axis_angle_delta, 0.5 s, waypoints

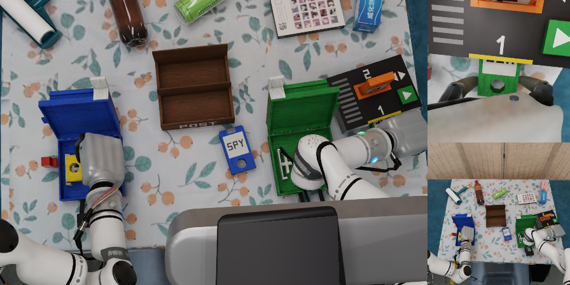R 401 -391 25, 16 10 -98, 34 -94 -4, 54, tips -9 66 129, -8 140 137, -14 92 79, -32 91 75, -51 96 71. L 379 211 33, 1 30 -95, 99 -10 -2, 54, tips -4 61 136, -2 135 144, 8 87 85, 26 89 81, 44 95 78. Camera 203 -7 1102, 19 -1 -98, -8 -100 0

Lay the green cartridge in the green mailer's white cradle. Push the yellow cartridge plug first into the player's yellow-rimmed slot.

right position: -0.7 -0.3 0.0; rotation: -0.83 0.06 -0.55 0.1; gripper: 0.9
left position: 0.0 0.0 0.0; rotation: -0.38 0.87 0.31 0.1; gripper: 0.8; ring: 0.0 0.0 0.0
